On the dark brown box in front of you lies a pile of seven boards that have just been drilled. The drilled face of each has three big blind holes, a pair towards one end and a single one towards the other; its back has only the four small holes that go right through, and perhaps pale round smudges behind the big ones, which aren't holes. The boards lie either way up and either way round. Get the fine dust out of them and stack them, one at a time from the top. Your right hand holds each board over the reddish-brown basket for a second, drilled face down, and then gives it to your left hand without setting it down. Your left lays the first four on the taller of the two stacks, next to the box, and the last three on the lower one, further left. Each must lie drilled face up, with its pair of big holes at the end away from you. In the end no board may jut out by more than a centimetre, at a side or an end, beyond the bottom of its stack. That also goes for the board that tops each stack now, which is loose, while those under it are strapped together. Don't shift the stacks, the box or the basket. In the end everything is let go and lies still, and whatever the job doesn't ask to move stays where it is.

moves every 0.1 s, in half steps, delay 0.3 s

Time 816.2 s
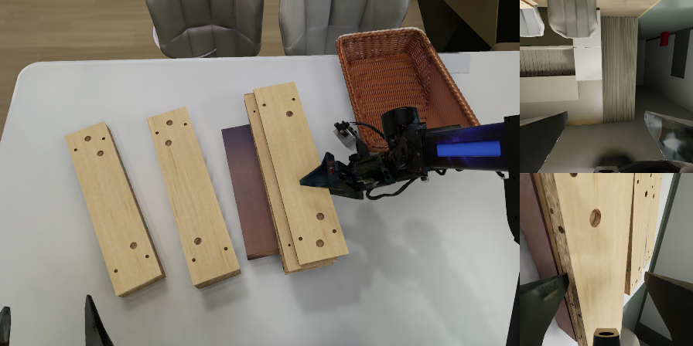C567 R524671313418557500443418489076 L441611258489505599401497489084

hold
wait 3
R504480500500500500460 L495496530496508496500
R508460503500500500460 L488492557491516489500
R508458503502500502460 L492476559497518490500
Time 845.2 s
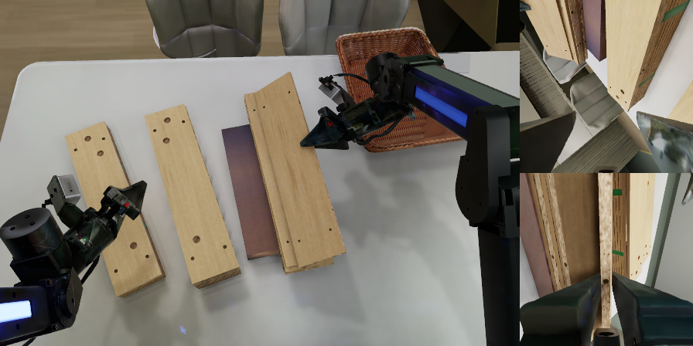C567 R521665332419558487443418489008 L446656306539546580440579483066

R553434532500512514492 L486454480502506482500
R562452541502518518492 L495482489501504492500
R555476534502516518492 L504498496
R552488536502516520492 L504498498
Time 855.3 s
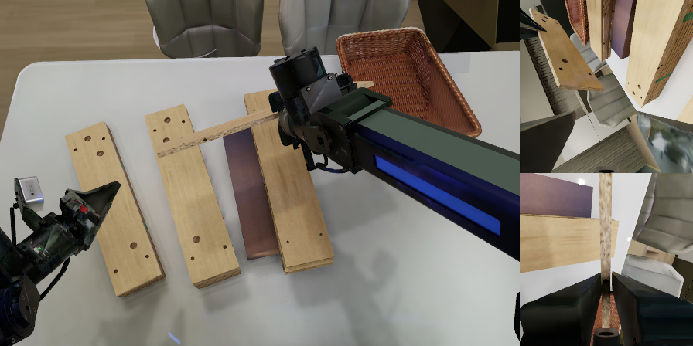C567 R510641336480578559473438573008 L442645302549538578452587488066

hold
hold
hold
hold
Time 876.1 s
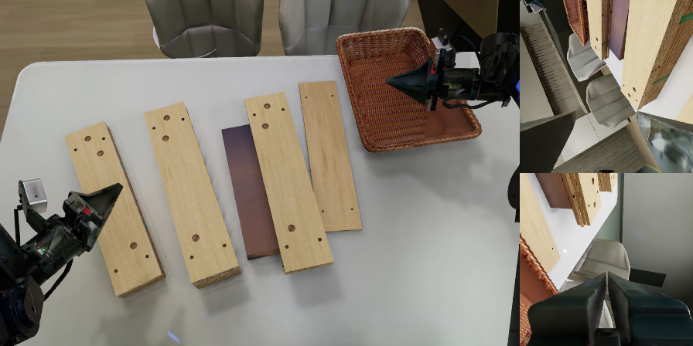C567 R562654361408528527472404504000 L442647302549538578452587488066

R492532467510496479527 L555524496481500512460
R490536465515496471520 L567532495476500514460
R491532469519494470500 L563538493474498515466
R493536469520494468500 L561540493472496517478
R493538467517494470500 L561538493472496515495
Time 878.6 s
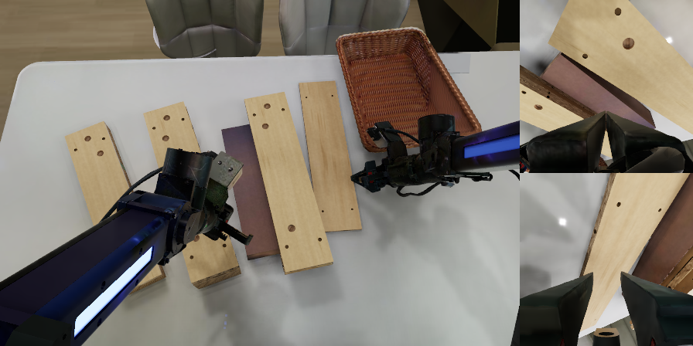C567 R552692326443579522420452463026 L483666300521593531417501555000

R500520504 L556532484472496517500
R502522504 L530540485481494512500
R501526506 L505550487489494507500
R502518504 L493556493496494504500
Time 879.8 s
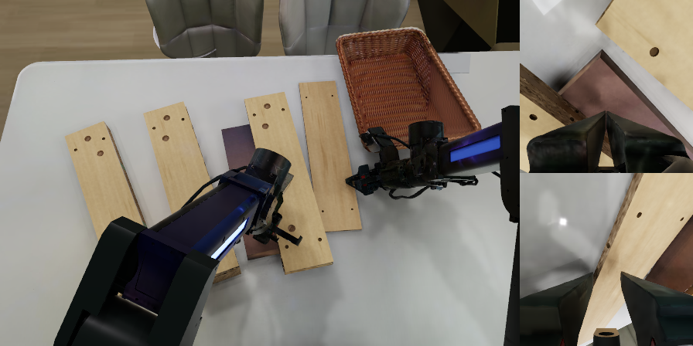C567 R551699327443579523420453463026 L499685298509599512416502554000

L496516498
L496522498
L496522496
L494526495
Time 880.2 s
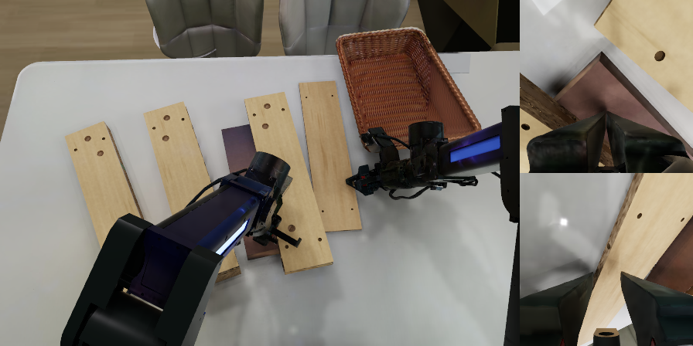C567 R551699327443579523420453463026 L499687298509599512416502554000

L495532493
L494532495
L494530495
L495530493
L495530493
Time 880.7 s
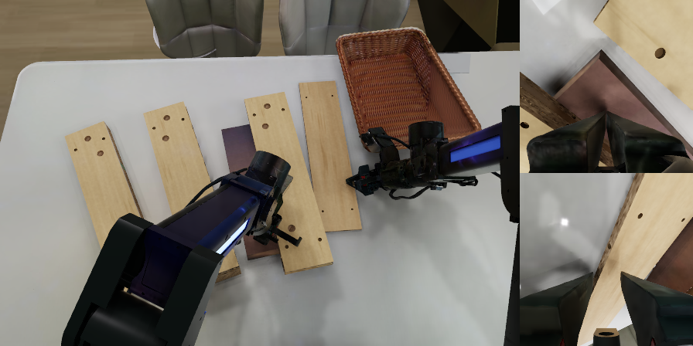C567 R551699327444580523419453464026 L500687298510599512416502554000

L495530493
L495530493
L495530493
L493530493
L493530491
L493530491
L493530491
L493530491
L493530491
R494500495 L493530491
R489500491 L493530491
R485498486 L493530491
R486498482 L493530491
R486498480 L493530491
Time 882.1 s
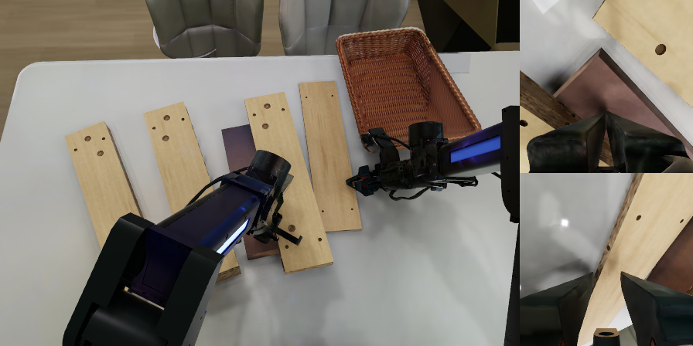C567 R551699326444580522419453464026 L500687299510599512416502554000

R482500476 L493530491
R479500472 L493530491
R475498469 L493530491
R473498467495496506500 L493530491
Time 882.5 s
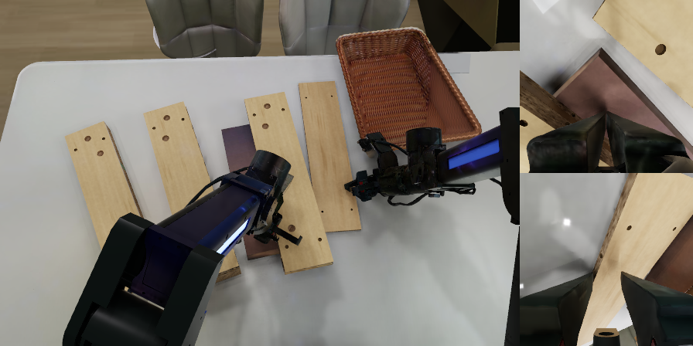C567 R550699324445580524418455464027 L500687299510599512416502554000

R474498463493496505500 L493530491
R478498461491496505500 L493530491
R482498462489496505500 L493530491
R484498462487496505500 L493530491
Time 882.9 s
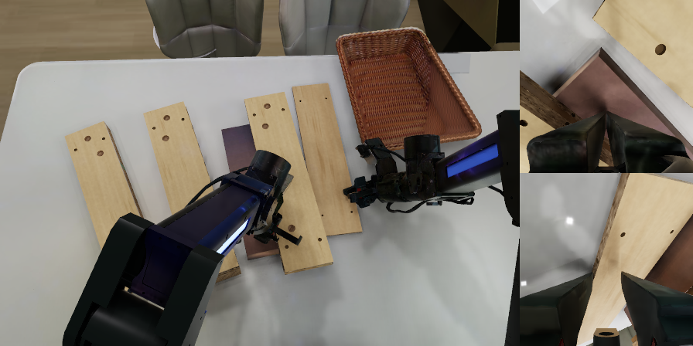C567 R549699321447581525417457464027 L500687299510599512416502554000

R486498460485496504500 L493530491
R486500460483496504500 L493530491
R486500458483496504500 L493530491
R489500457483496504500 L493530491
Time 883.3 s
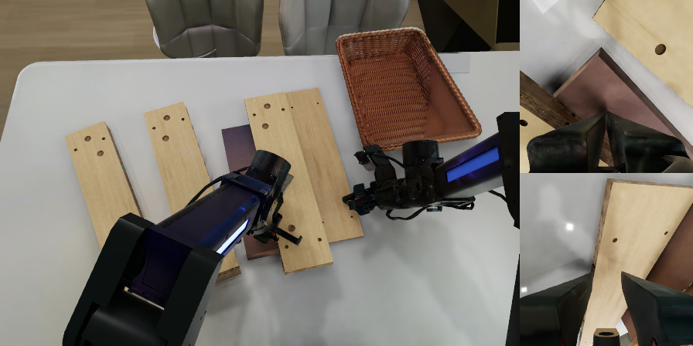C567 R548698315447582521417456466027 L500687299510599512416501554000

R489500455481498504500 L493530491
R489500453479498504500 L493530491
R489500453479498504500 L493530491
R491500455477496504500 L493530491
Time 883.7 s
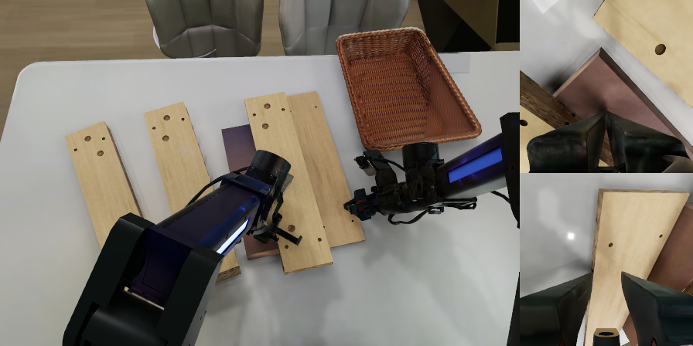C567 R548698312448584516416455469028 L500687299510599512416501554000

R491500457475496503500 L493530491
R495502467472498503500 L493530491
R501504474470498503500 L493530491
R498504478477498504500 L493530491
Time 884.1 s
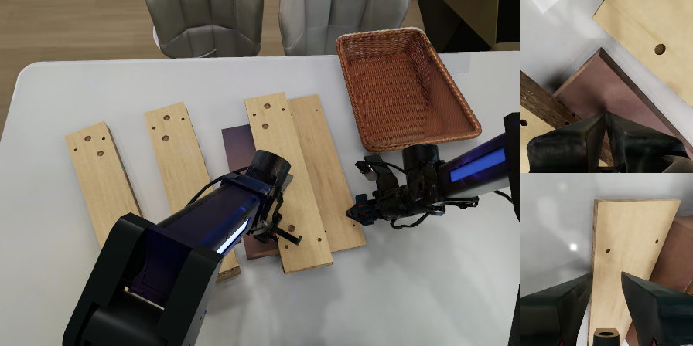C567 R549698308450586509416454473028 L500687299510599512416501554000

R504504484482498502500 L493530491
R507504495482498500500 L493530491
R510504499480500498500 L493530491
R508504497486500498500 L493530491
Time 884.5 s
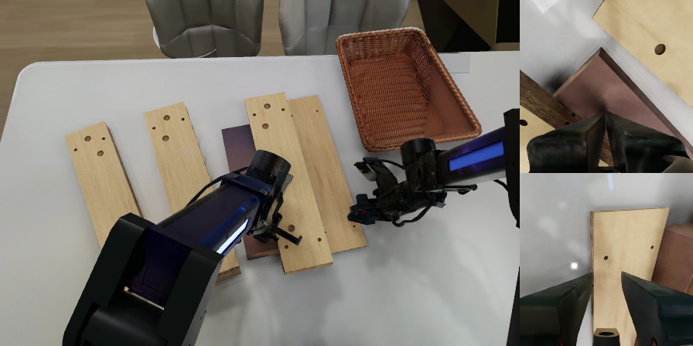C567 R550698305450587497416451479028 L500687299510599512416501554000

R505506492492498499500 L493530491
R503506492 L493530491
R503504494 L493530491
R502504496 L493530491
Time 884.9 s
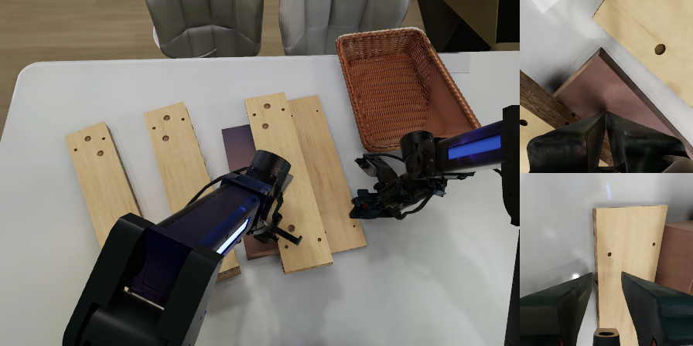C567 R551698306451586490415450483028 L500687299510599512416501554000

R502504496 L493530491
R500504496 L493530491
L493530491
L493530491
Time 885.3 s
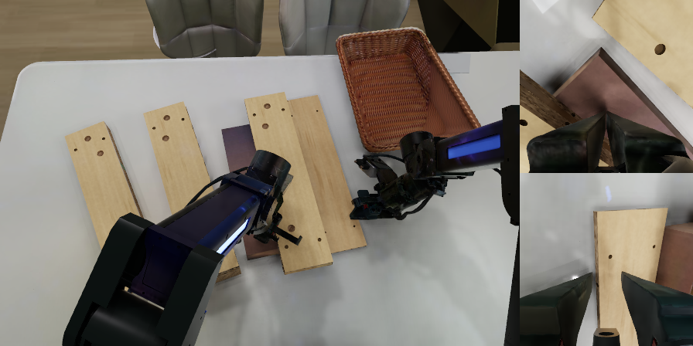C567 R551698306451586489415449483028 L500687299510599512416501554000

L493530491
L493530491
L493530491
L493530491
L493530491
R494500503 L493530491
R487500507 L493530491
R483500506 L493530491
R483500506 L493530491
R483498504 L493530491
R478496502 L493530491
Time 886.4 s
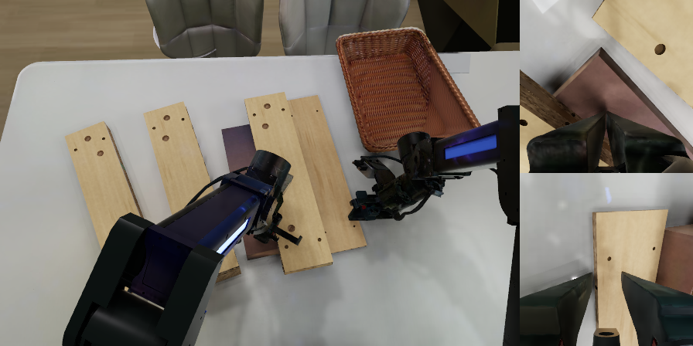C567 R550699305451586488415450482028 L500687299510599512416501554000

R474496499 L493530491
R468494499 L493530491
R470494499499500508500 L493530491
R470494499499500510500 L493530491
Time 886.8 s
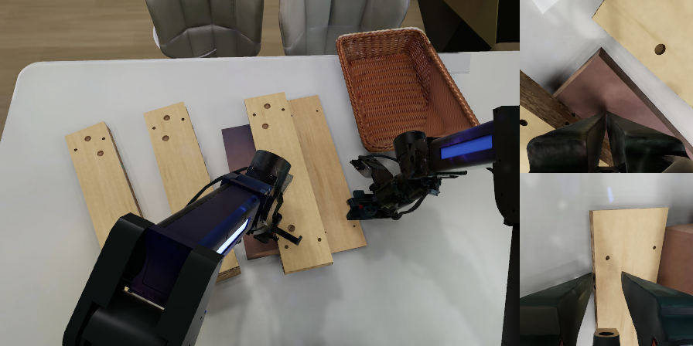C567 R550699306453588488414452483028 L500687299510599512416501554000

R470494499501500510500 L493530491
R470494497501498510500 L493530491
R470494499501498510500 L493530491
R470494499499498512500 L493530491
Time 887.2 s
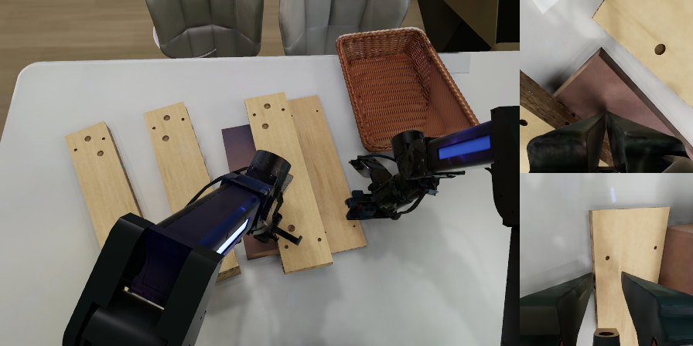C567 R550699306455589488413454484028 L500687299510599512416501554000

R470494499501498512500 L493530491
R470494497501498512500 L493530491
R470494499501498512500 L493530491
R470494499501498512500 L493530491
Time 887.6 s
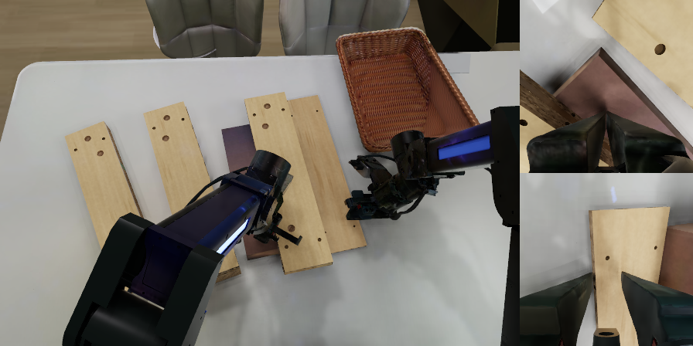C567 R550699306455589489413454484028 L500687299510599512416501554000

R470494499501498512500 L493530491
R470494497499498512500 L493530491
R470494499499498512500 L493530491
R472490495501498510500 L493530491
R475488493501498508500 L493530491
R475488493501498506500 L493530491
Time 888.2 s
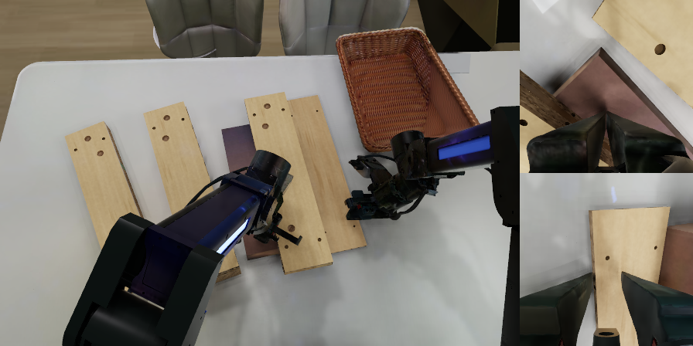C567 R550699306455589489413454484028 L500687299510599512416501554000

R474486495 L493530491
R474482495499500506500 L493530491
R474480495500500504500 L493530491
R474478495498500504500 L493530491
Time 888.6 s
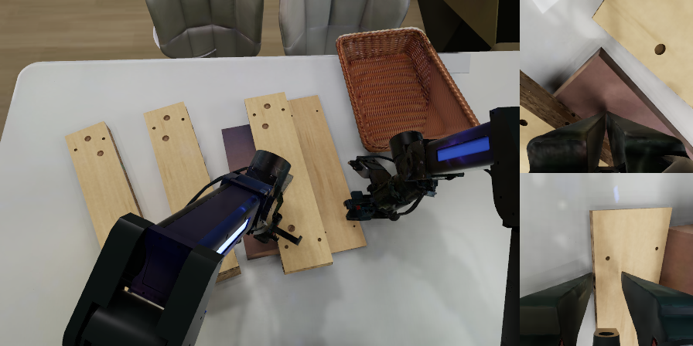C567 R550699306457590490412456483028 L500687299510599512416501554000

R474478497498500504500 L493530491
R474478495500500504500 L493530491
R472478497500500504500 L493530491
R472478497500500504500 L493530491
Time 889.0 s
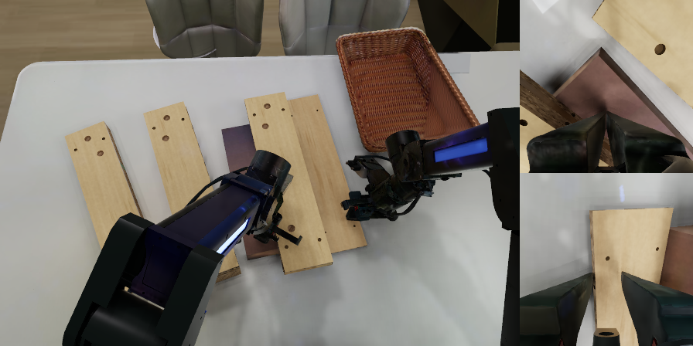C567 R549699306462592491410461482028 L500687299510599512416501554000

R472478497500500504500 L493530491
R472476497500500504500 L493530491
R470478497500500504500 L493530491
R470478497500500502500 L493530491
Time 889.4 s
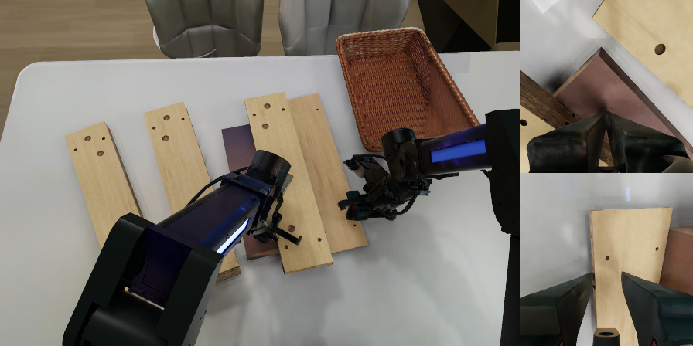C567 R549697306467594492408466482028 L500687299510599512416501554000

R470478497500500502500 L493530491
R470478497500500504500 L493530491
R468478497500500504500 L493530491
R468478497500498504500 L493530491
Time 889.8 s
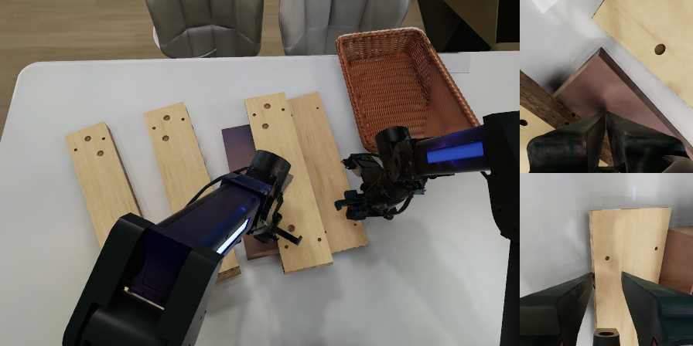C567 R549696306473596493406472481028 L500687299510599512416501554000

R468478497500498502500 L493530491
R466478496500500502500 L493530491
R466480498502500502500 L493530491
R466480496502500504500 L493530491
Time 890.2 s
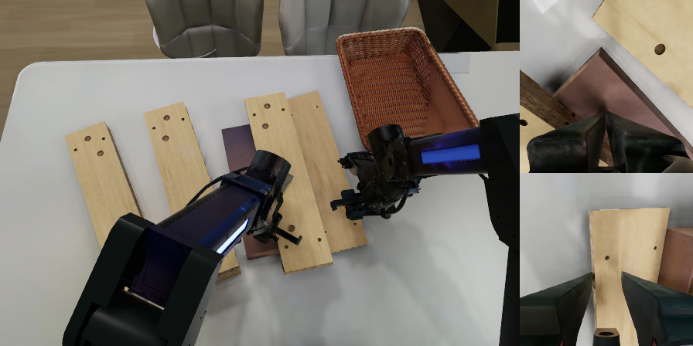C567 R549694306479598494404479481028 L500687299510599512416501554000

R464482498502500504500 L493530489
R464482496500498502500 L493530491
R464482496500498502500 L493530491
R464482498500500504500 L493530491
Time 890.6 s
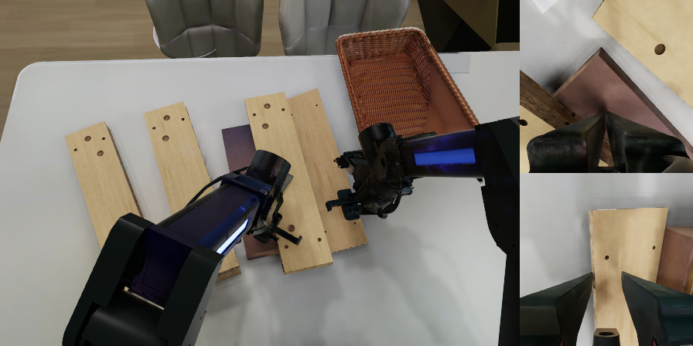C567 R548692305486599495403486481028 L500687299510599512416501554000

R464482498500500504500 L493530491
R462482498501500506500 L493530489
R462482496501500508500 L493530491
R464484496499500508500 L495530491
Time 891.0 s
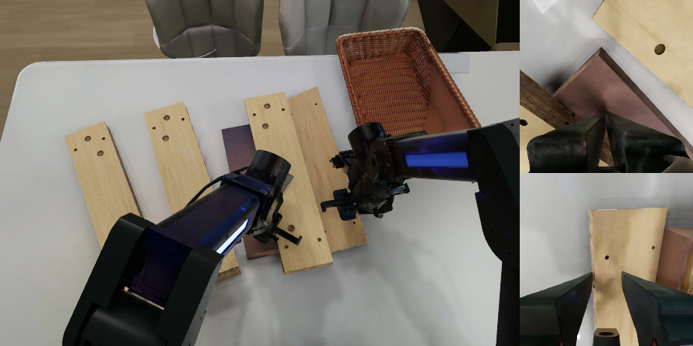C567 R548691305494600496402493481028 L500687299510599512416501554000

R464486496499498510500 L493530491
R464486496499498510500 L493530491
R464486496499498510500 L493530491
R464486496499500508500 L493530489
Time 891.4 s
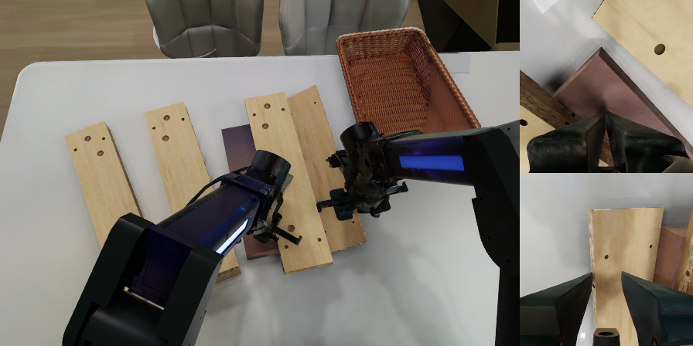C567 R547689305498600497402498481028 L500687299510599513416501554000

R462486496499500510500 L493530489
R462486496499500510500 L495530491
R462488496499500510500 L495530491
R462488496499500510500 L493530489
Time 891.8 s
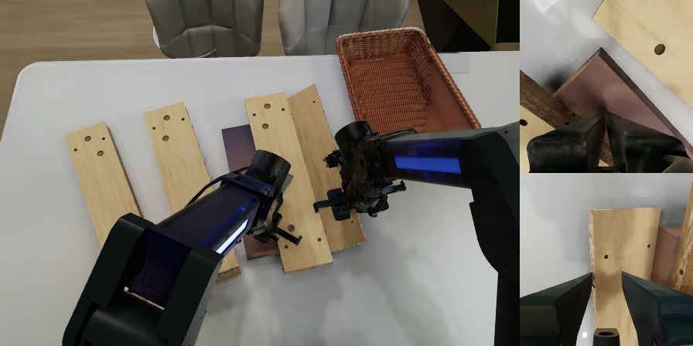C567 R546687305501600497402501480028 L500687299510599513416501554000

R462488498499500510500 L493530489
R462488498499498510500 L493530489
R462488498499498510500 L493530489
R462490498499500510500 L495530489
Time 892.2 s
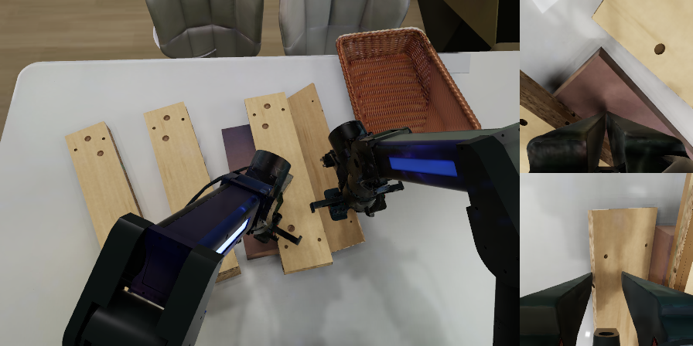C567 R545686305504600498402503480028 L500687299510599513416501554000

R460490498499500512500 L495530489
R460490498500500514500 L493530489
R460490498500500514500 L493530489
R460490498500500514500 L493530489
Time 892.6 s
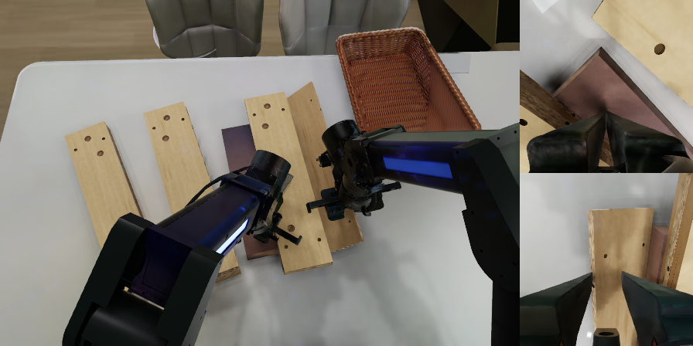C567 R544685305507600498402506480028 L500687299510599513416501554000

R460492498498500514500 L495530489
R462494498498500516500 L495530489
R466496498498500516500 L493530489
R466496498498500516500 L493530489
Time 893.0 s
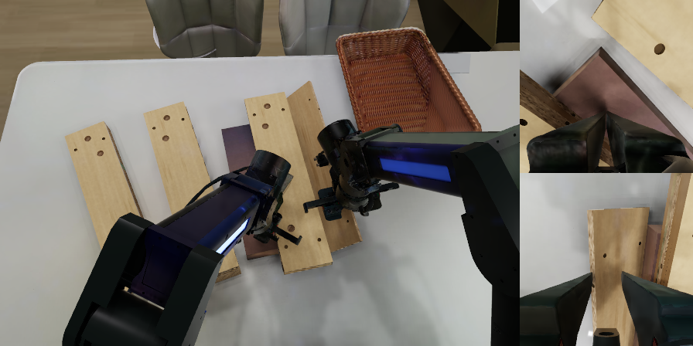C567 R542684304507600498402507480028 L500687299510599513416501554000

R466498498498500516500 L495530489
R466498498498500516500 L495530489
R468498499498498516500 L493530489
R468498499498498514500 L493530489
R468498499498498516500 L495530489
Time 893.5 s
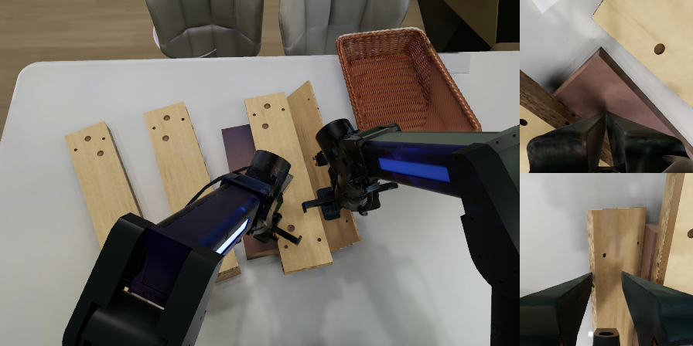C567 R542683304507600498402507480028 L500687299510599513416501554000

R470498499498498516500 L495530489
R470500499498500514500 L493530489
R470500499498500514500 L493530489
R472500499498498514500 L495530489
R472500499498498514500 L495530489
R472500499498498514500 L495530489
R472500499498498514500 L495530489
R472500499498498514500 L495530489
R472500499498498514500 L495530489
R472500499498500514500 L495530489
R472500499498500514500 L495530489
R472500499498498514500 L495530489
R470500499498498514495 L495530489498498504507
R466498498498498514495 L495530489
R464496496498498514495 L495530489
R464494496500498514494 L495530489
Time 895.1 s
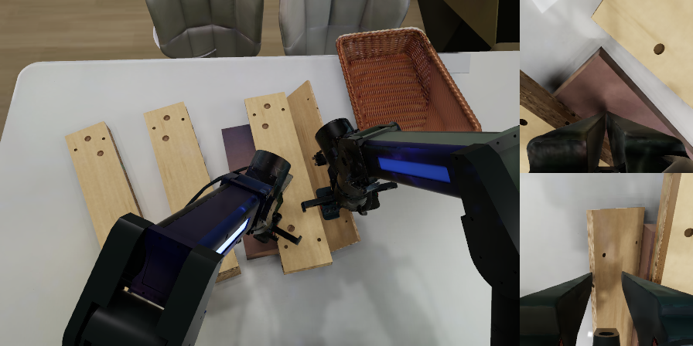C567 R541683304507600498402506480028 L500687299509599513416501554000

R464494496500500514495 L495530489
R466496496499500512494 L495530489
R468498499499500512494 L495530489
R470498497499500512494 L495530487
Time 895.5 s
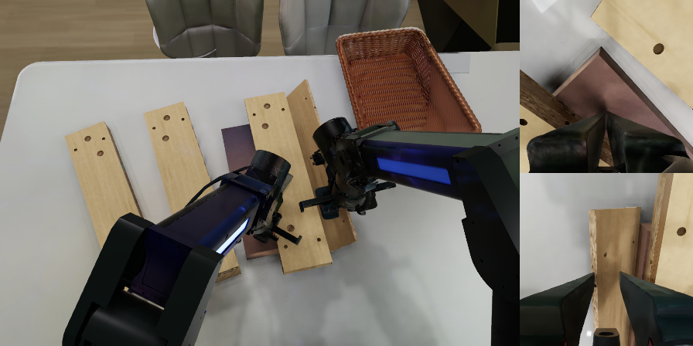C567 R540682304506600498402506480023 L499687299509599513416501554000

R470498497499500512494 L495518487
R470500497499500512494 L495506489
R472500497499500512494 L493490487
R474502497499500510494 L492472483494498503500
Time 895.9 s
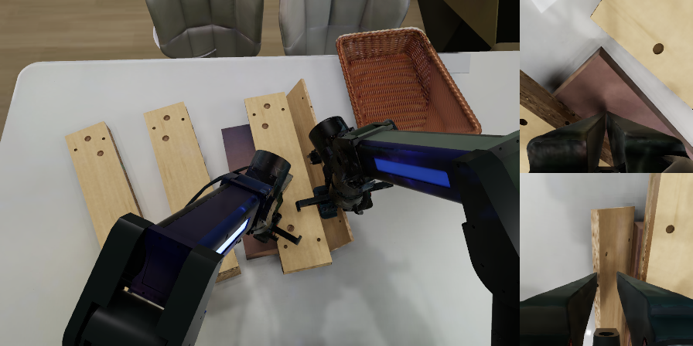C567 R538680304506600499402505480018 L499687299509599513416501554000

R478504498497500508495 L488446485
R484506498497500506495 L483430488498498500500
R494508499 L481440488
R504510500 L471446487499490494500
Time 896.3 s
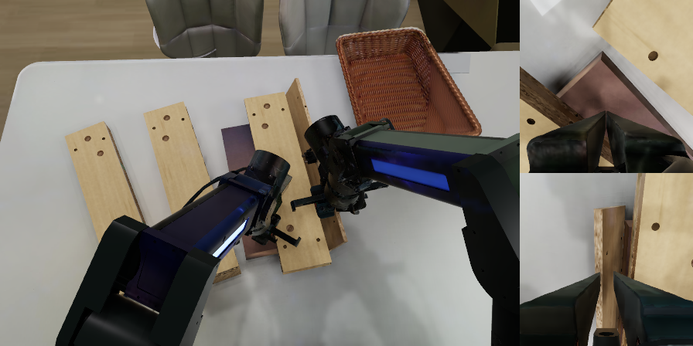C567 R535679304503600498402502479011 L499684298508599512416501554000

R512510499501504492500 L463446486499486488500
R520510500501504488500 L454454495502478478500
R518510500501504488500 L451468503507474471500
R514510500501504488500 L449480503508470467500
